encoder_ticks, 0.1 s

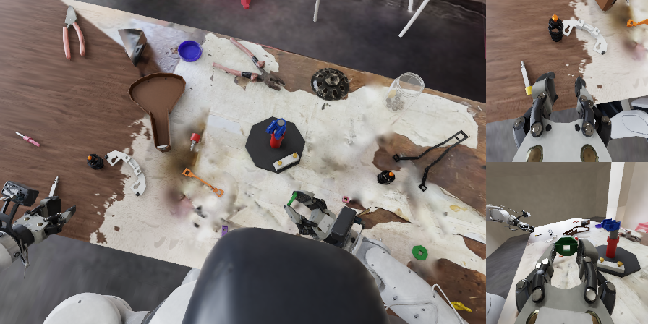R joints -61 -17 31 -126 -33 -16 -29, 324 -58 163, 40 88 25, 92 -37 -15, 40. L joints -1 59 16 -122 11 -36 -22, 190 518 88, 72 -16 -67, -13 -99 10, 35. Camera 159 27 868, 31 7 -95, 22 -98 0
1355,1851,2401,613,1670,1864,1722,40,2039,2722,2228,661,2170,1640,1795,35

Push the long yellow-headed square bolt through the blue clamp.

1349,1854,2402,614,1636,1888,1703,0,2043,2725,2228,674,2171,1666,1787,34
